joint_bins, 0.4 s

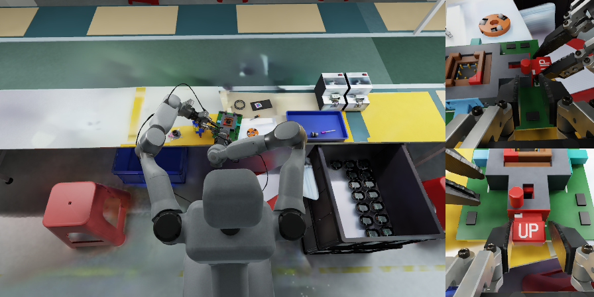R joints -143 -79 89 101 142 28 74, 570 -2 43, 70 -16 -69, -22 -97 0, 37. L joints 151 71 -80 -34 -89 -20 83, 601 41 78, -20 -79 -58, -97 24 1, 19. Camera -160 26 1257, 47 -1 -88, -2 -100 0

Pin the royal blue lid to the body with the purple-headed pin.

128 128 128 128 128 128 128 94 128 128 128 128 128 128 128 57
